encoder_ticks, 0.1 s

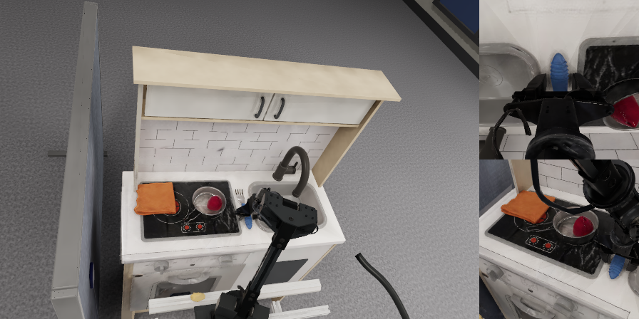R joints -24 16 36 13 25 -35, 295 -106 79, 24 0 -97, 0 100 0, 37. Camera -208 243 943, 61 -31 -73, -18 -95 25
1774,2228,2457,2201,2330,1651,37

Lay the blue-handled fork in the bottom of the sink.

1774,2228,2457,2201,2330,1651,33
